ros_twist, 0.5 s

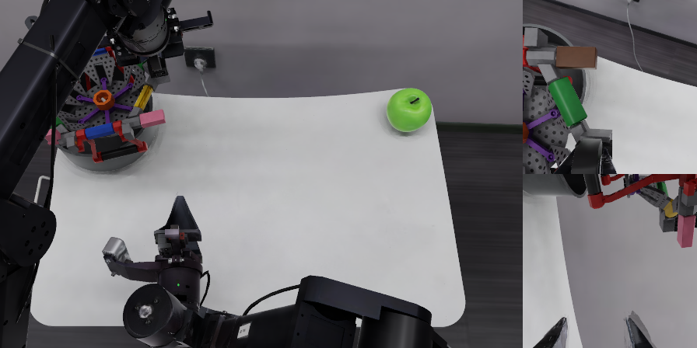R 281 92 148, 99 5 -14, 14 -5 99, 36. L 479 131 264, 41 9 -91, 24 -97 2, 12. Camera 19 -13 841, 42 -2 -91, 0 -100 2

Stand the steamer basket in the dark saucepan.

right_twist: {linear: {x: 0.036, y: -0.119, z: 0.009}, angular: {x: 0.45, y: 0.11, z: -0.48}}
right_gripper: {position: 0.076}
left_twist: {linear: {x: 0.063, y: 0.058, z: -0.026}, angular: {x: 0.16, y: -0.08, z: -0.06}}
left_gripper: {position: 0.000}
